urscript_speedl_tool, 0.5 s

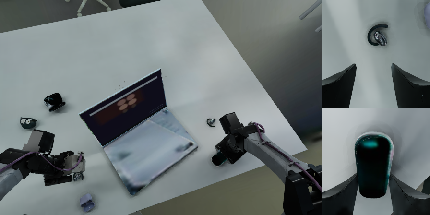R 281 876 232, 15 98 10, 60 -1 -80, 46. L -360 821 149, 35 94 5, 13 0 -99, 55. Camera 895, 1 88 47, 100 -1 0

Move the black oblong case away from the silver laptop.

speedl(in_tool([-0.001, 0.000, 0.002, 0.00, -0.01, -0.01]), a=5) # right
rq_move(69) # right
speedl(in_tool([0.003, -0.014, 0.005, 0.00, 0.06, 0.00]), a=5) # left
rq_move(93) # left
